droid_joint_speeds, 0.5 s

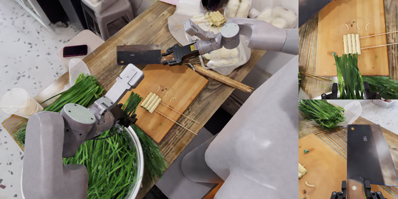R joints -8 48 -20 -108 32 13 21, 412 -139 84, 60 68 -42, 76 -65 1, 32. L joints -49 69 46 -124 -26 50 -66, 327 151 191, 10 -51 -86, -99 -11 -6, 48. Camera 141 236 751, 27 -27 -92, -72 -69 0

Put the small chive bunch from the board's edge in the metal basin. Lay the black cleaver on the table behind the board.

[0.89, -0.32, -0.27, 0.99, -0.22, -0.17, 0.79, 0.63, 0.13, 0.51, -0.03, 0.23, -0.01, -0.28, -0.09, 0.40]
